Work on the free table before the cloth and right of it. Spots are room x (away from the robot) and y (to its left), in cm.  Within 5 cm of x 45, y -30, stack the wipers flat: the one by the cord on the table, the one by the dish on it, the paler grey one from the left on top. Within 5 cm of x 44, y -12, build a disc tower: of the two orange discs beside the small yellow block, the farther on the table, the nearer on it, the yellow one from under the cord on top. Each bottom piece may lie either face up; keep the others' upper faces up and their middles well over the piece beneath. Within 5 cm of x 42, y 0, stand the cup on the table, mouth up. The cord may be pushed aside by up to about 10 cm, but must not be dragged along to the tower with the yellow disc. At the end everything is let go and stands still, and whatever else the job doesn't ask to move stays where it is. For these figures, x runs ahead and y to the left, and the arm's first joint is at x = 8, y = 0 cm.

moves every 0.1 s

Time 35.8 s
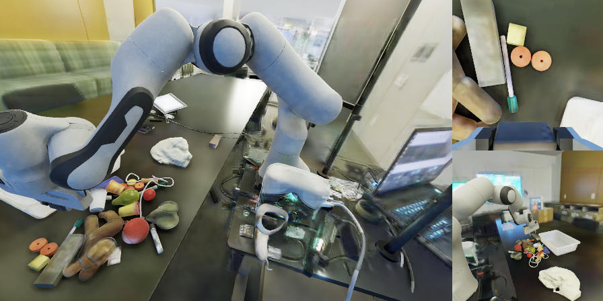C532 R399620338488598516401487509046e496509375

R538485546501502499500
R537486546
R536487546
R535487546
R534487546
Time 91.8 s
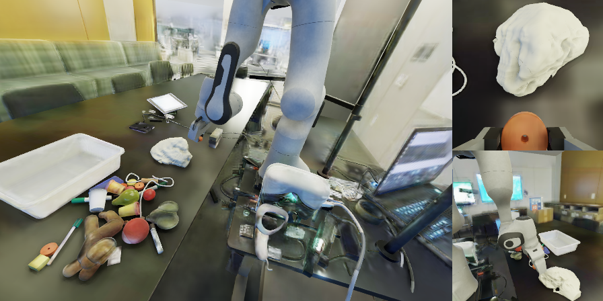C532 R485610438483598506532500595035e534465416

R516536516499498500500
R514544515
R513549516498498500500
R510551518
R507552518498499501500
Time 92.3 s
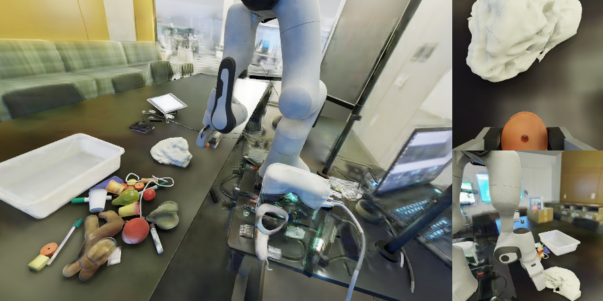C532 R493622444484599506533499594035e527474427

R506552518
R501540512
R498538509
R496534506498498501500
R494531505498498501500
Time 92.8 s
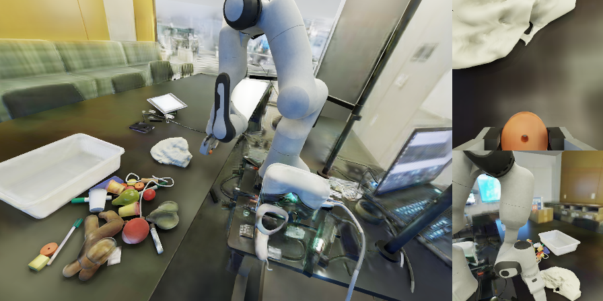C532 R497635449485599506535499594035e519486437

R493529503498498502500
R492527501499497502500
R492524500499497502500
R492522499498497502500
R492519499498497502500
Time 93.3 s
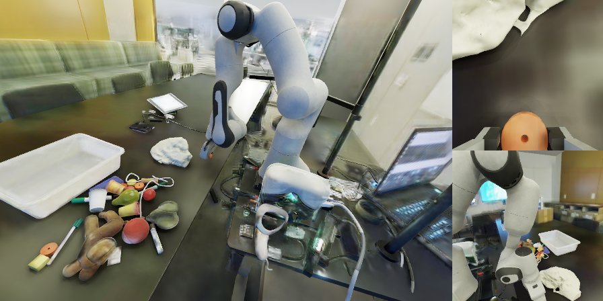C532 R497642450486599506535499594035e516493440

R491518499498497502500
R491517499499497502500
R492517498499497503500
R492515498499498503500
R492512497498498502500
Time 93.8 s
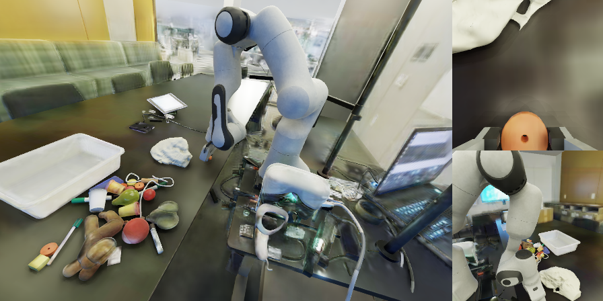C532 R497645450485599507535499594035e514496441

R492510497498498502500
R491508498498498502500
R491507498498498502500
R492507498498498502500
R493507498498498502500
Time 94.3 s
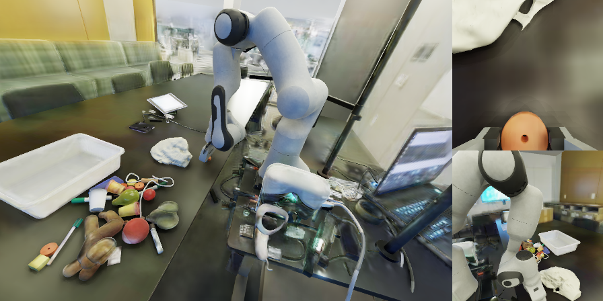C532 R496646450485599506533499594035e514498442

R495505498
R497503498
R498501498
R498499498
R499498498
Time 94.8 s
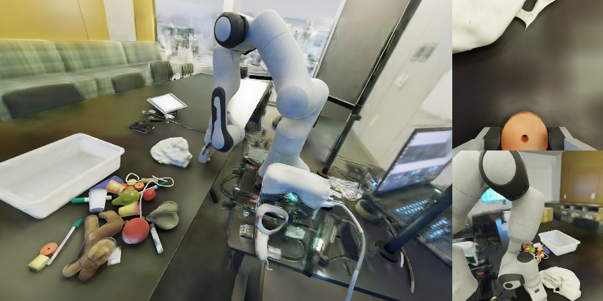C532 R495648449483599504532501595035e514499444

R499498499
R500498499
R501498500
R501498500
R501498500
R501498500
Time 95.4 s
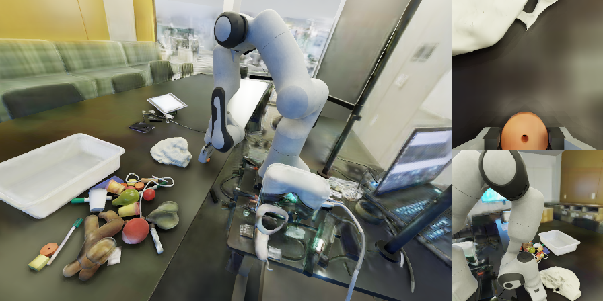C532 R495647449483598504533501594035e514499444

R501498500
R501498500500500500523
R501498500500500500523
R501498500500500500515
R501498499
R501498499
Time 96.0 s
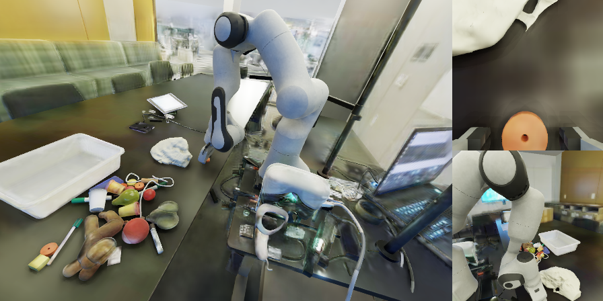C532 R495647449483598504533501594056e514499444

R501498500
hold
hold
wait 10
R501489499
R502478499
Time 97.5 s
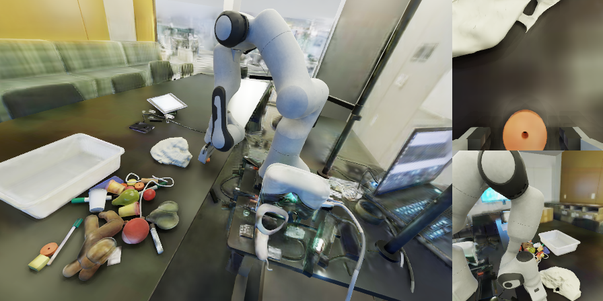C532 R495646449483598505533501594056e515497443

R499466494
R496457490
R489456481500501498500
R483458473
R478463467
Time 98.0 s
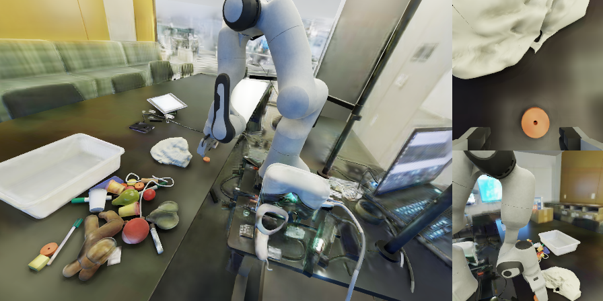C532 R492633446482598505533502594056e520485436

R475467464
R475470464500502498500
R475471465500503498500
R476471467500503498495
R476470467500502498495
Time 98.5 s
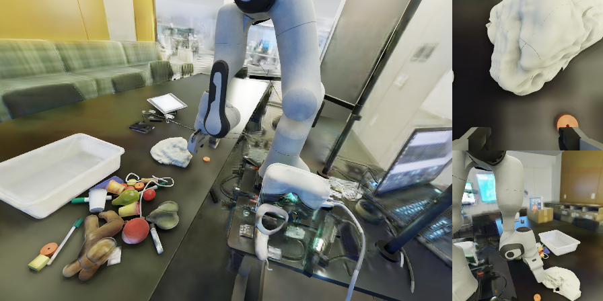C532 R483623434484599505534501594051e522474420

R475470466500502499494
R475470465
R475474464500503499500
R474479464500503498500
R472488463500504498500
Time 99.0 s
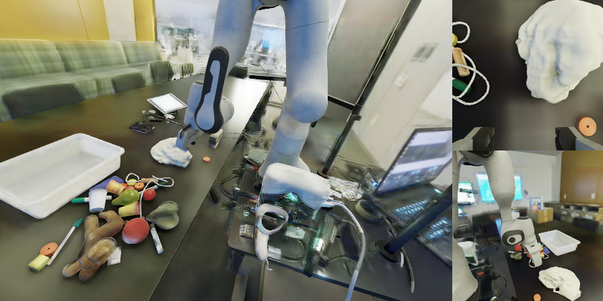C532 R475613422485599505535501594050e527467406

R468496462500503499500
R465504461500503499500
R465509462
R464513463
R463517463
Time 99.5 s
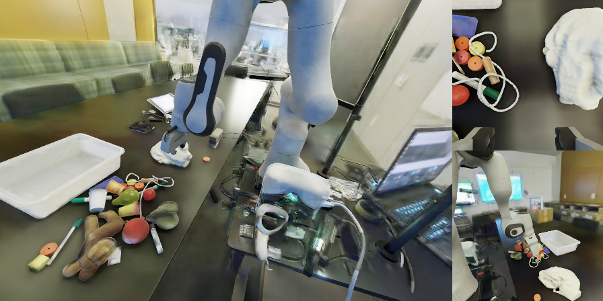C532 R465611408485599505537501593050e526467395

R462520463500503498500
R462522463500503498500
R461522462500503498500
R461522462501503499500
R461522461501503499500
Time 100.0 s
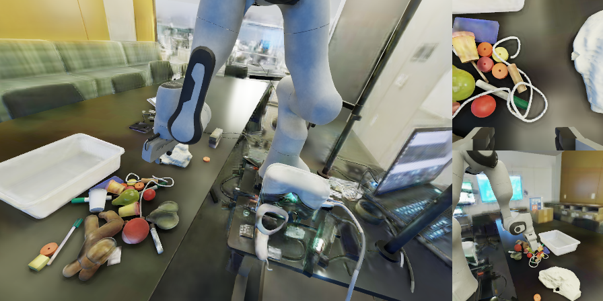C532 R454613395486599504538501592050e521471387

R461522461
R462522460
R462522460500502499500
R462522460500503498500
R461522459500503498500
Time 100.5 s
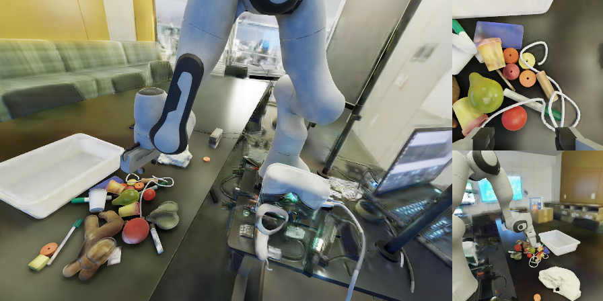C532 R443616382487599504540501592050e516477379

R461522458501503499500
R461522457
R462522456
R462523456500502499500
R462523456
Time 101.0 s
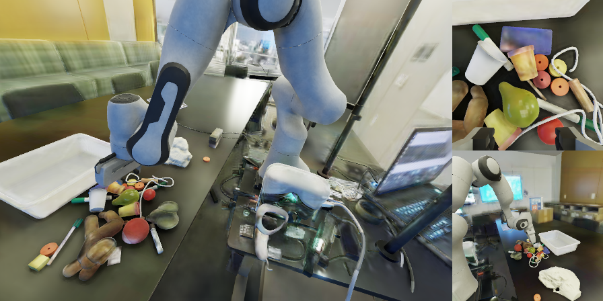C532 R432619368488599505542501591050e512484371

R462523456
R462523456500502499500
R462523455
R463523454
R463523453501501499500
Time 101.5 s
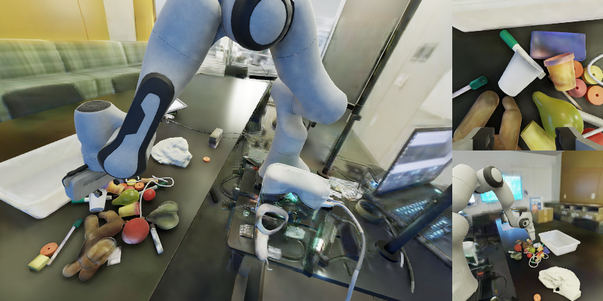C532 R420621356489599505544501590050e509492365

R463524453501501499500
R463524452501501500500
R463524452500501500500
R464524452
R464525452
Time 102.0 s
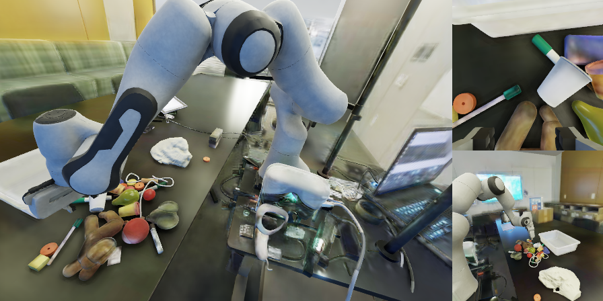C532 R409624342490599505546501589050e505503360

R465524452501501499500
R473523461
R476522463
R479521466
R481520467
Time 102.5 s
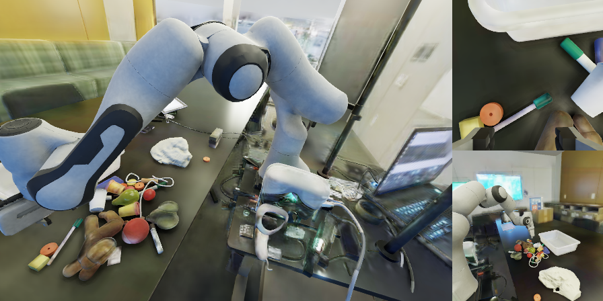C532 R400626333491599505548500588050e502514357

R484519470
R487518472
R489518474
R491517476
R492517477
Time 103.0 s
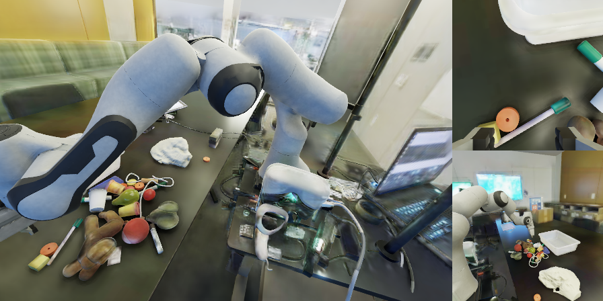C532 R395627328491599506548499588050e500521356

R493516478
R493516479499499500500
R494516479
R496516482
R498516484
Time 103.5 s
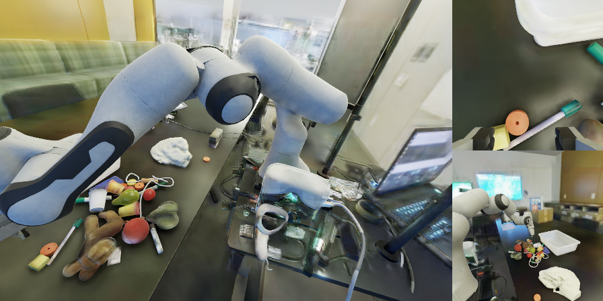C532 R393628325490599506548500588050e499526356

R500515485
R501514486
R502514486
R502513487
R501512487
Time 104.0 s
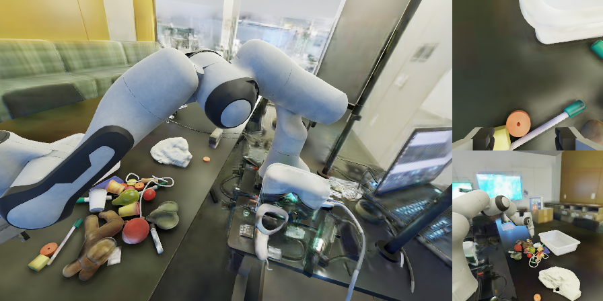C532 R393630324491599506548499588050e499528356

R500508488
R500503491
R500499495
R500496498
R500496500
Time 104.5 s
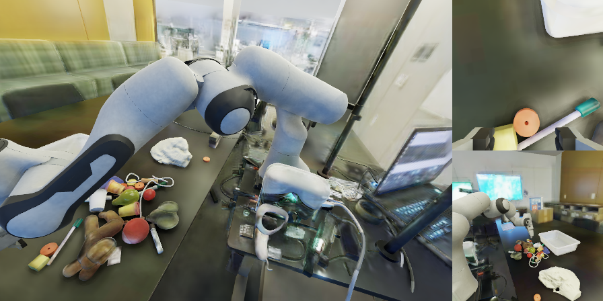C532 R393632321490599505547500588050e499532356

R501497501
R501498502
R502498502
R502498502
R502498502
R502498502
R502498502
R502498502
R502498501
R502499501
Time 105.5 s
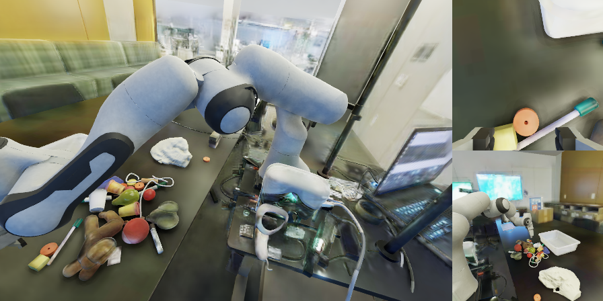C532 R393632321490599505547500588050e499531356

hold
hold
hold
hold
R500500498
R499500498
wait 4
R497510499
R495519498
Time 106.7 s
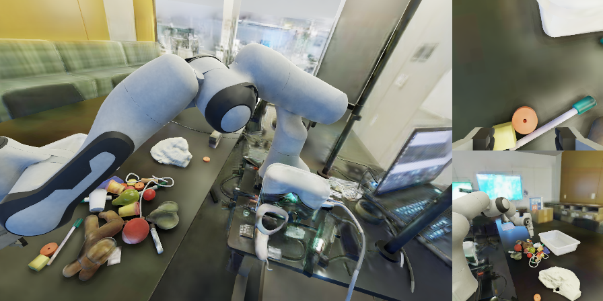C532 R393632322491599505547500588050e499531356

R494527498
R492533497
R492536498
R491533498
R492526499
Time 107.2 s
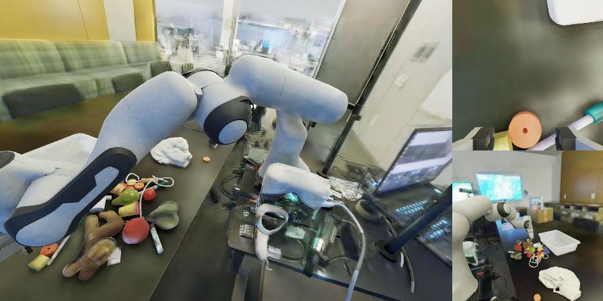C532 R393640321491599506546499589050e499538356

R493521499
R494517499
R495515499
R495513499
R496514499
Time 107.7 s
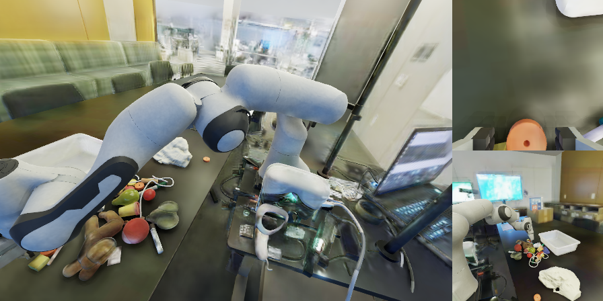C532 R392645321490599505545500589050e498544358

R497515500
R499513501
R500512502
R500509501
R499507501
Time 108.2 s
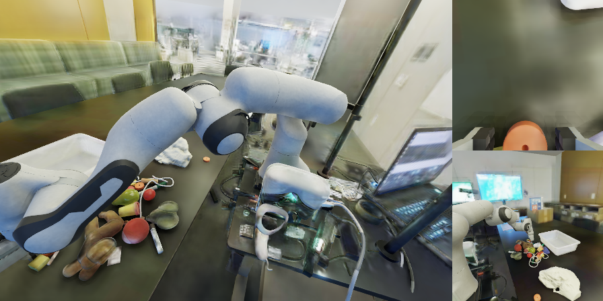C532 R393647321491599505545499589050e498546358

R498507501
R498507501
R498507501
R498507501
R498506501
R497504500
R497502499
R497501499
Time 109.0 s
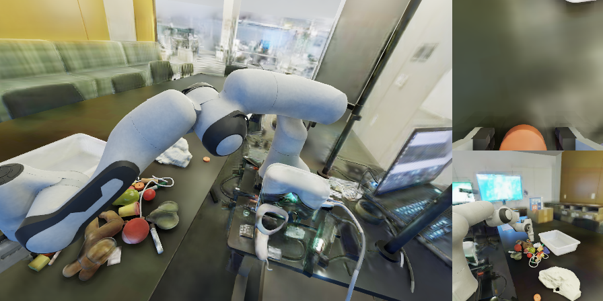C532 R393648321491600504547500588050e498548359

hold
hold
hold
hold
hold
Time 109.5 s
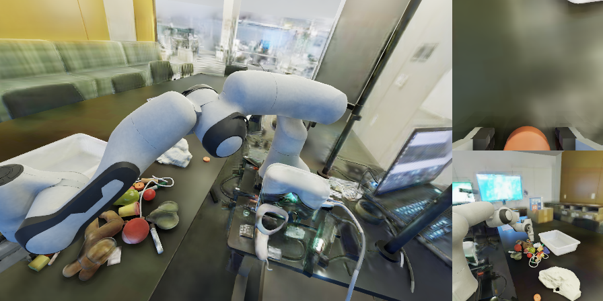C532 R392648321490599504547501588050e498549359

hold
hold
hold
hold
hold
R501499500500500499495
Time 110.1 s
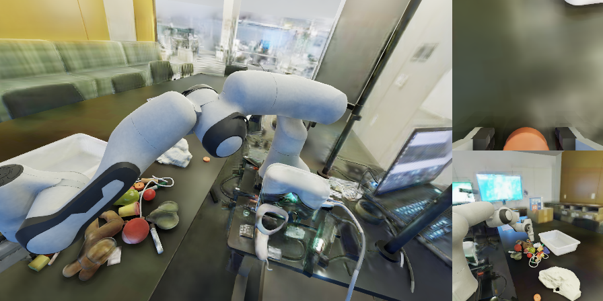C532 R392648321490599505547500588047e498549359

R501499500500500499495
R501499500500500499494
R501499500500500499494
R501499500501500499495
R501499500501500499494
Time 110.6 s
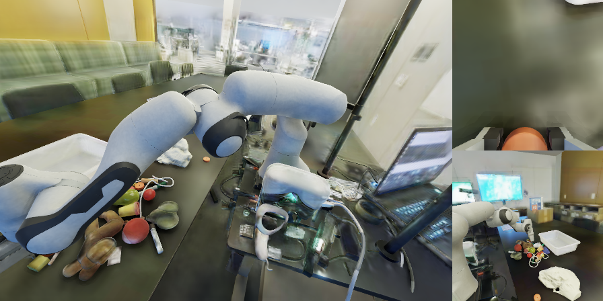C532 R392648321491599505547500588035e498549359

R501499500500500499495
R500499500500500500495
R500494500500500500507
R500488501
R501483502
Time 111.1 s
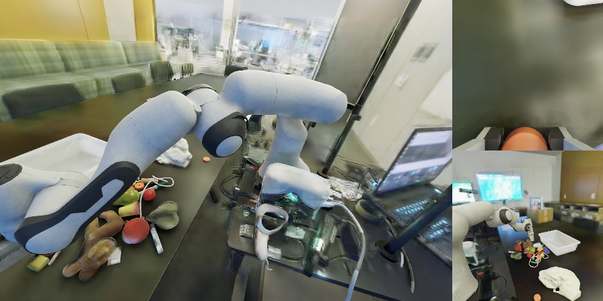C532 R392648321491599505547500588034e498548359

R502478503
R506472506
R511468509
R514465510
R517465510
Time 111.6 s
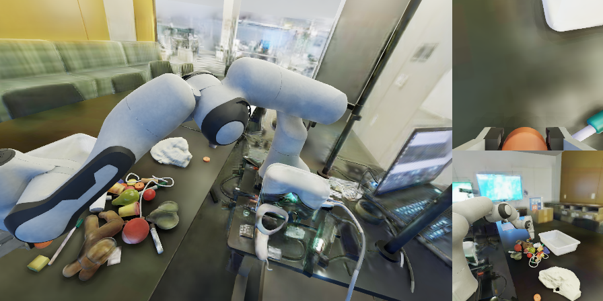C532 R391639323490599505549501587035e498539358

R517474508
R515484507501497499500
R513493505501497500500
R510498504500497500500
R508500504500497501500
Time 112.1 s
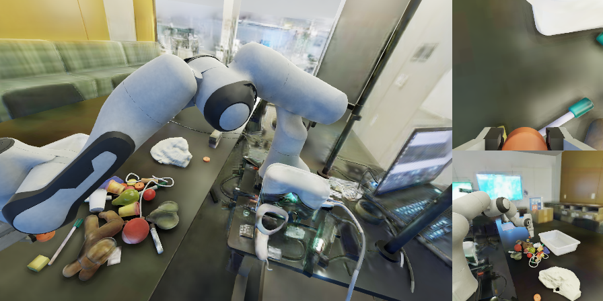C532 R394634324491599505549500587035e499530357

R506499503500497501500
R506498503
R506498504
R505500504
R503501503
